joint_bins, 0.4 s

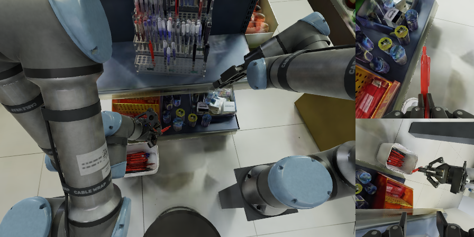R joints -87 -91 -140 -39 139 161, 352 -217 660, -4 75 -66, -36 61 71, 43. L joints -98 -133 -155 32 69 63, 290 33 438, 17 -38 -91, -96 -29 -5, 8. Camera -21 -15 1250, 41 -6 -91, -15 -99 0

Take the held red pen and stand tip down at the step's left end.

128 128 128 128 128 128 128 90 155 147 133 129 53 0
